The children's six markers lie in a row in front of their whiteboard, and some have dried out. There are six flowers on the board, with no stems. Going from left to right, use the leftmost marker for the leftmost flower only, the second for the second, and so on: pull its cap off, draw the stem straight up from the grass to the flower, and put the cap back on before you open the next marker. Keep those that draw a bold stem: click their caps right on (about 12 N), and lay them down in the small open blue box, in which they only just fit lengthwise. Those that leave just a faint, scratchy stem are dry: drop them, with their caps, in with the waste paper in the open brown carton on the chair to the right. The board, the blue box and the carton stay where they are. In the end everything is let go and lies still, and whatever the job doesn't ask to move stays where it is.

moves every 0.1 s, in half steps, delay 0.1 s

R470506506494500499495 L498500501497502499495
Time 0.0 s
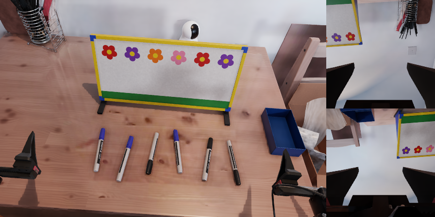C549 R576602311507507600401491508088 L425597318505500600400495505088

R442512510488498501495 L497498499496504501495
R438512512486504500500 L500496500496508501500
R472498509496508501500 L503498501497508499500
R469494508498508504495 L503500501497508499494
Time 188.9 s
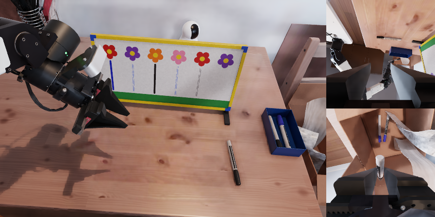C549 R660642347507595529405497532012 L484592322576564491500514599033

R510508493
R507504496
R507504496
R507504496
R506504494
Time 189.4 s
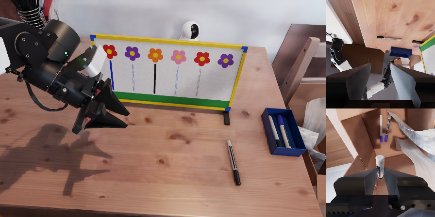C549 R661642347508596528405498533012 L484592322576564491500514599033

R504502495
R503502498
hold
hold
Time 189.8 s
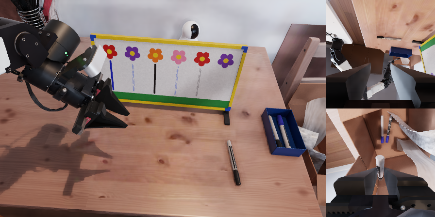C549 R662643347509596527406499533012 L484592322576564491500514599033

hold
hold
R500500500500500500522
R500500500500500500522
R500500500500500500517
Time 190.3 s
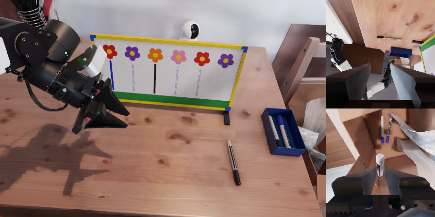C549 R662643347509596527406499533023 L484592322576564491500514599033

hold
hold
hold
hold
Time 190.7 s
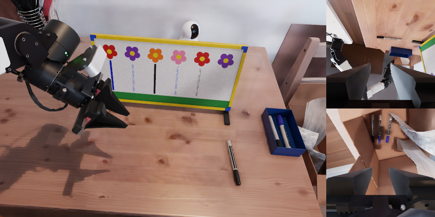C549 R662643347509596527406499533033 L484592322576564491500514599033

R474486498503498501500
R447472497504498499500 L503500501
R433458501508496497500 L504500499501502502500
R457472507508496497500
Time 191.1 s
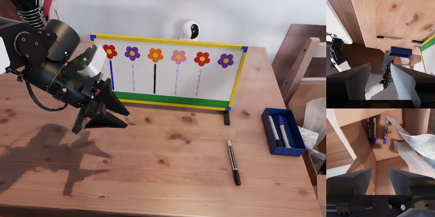C549 R656639345509596528405499533033 L484592323576564491501513599033

R459476503506496498500 L503504501
R445474496506496501500 L503506501498502501500
R430462499507496500500 L504506499
R456474505507496500500 L504502499
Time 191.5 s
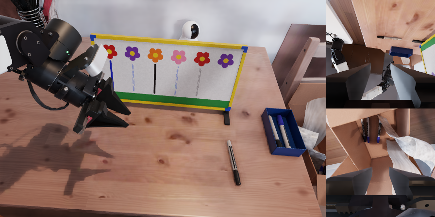C549 R646634344509595531405499530033 L484592323576564490501514599033

R455482501506496498500 L503500501499502503500
R441482494504496499500 L503502501
R427472495506496498500 L504504499499504503500
R455482501506498498500
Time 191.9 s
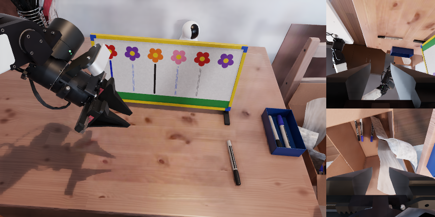C549 R635629343508594534404498528033 L485592323575565489503514599033

R458490494504498499500
R442492488506498498500 L503500501498502501500
R423486489506496498500
R455490497506498498500
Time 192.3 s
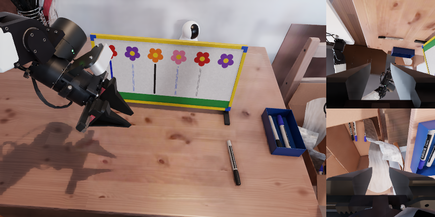C549 R624627342508593537403498526033 L486592323575565488504514599033

R458494494506498498500 L503500501498502501500
R442496488506496498500 L504500499
R425492488506494498500 L504502499498504501500
R453494495506498498500
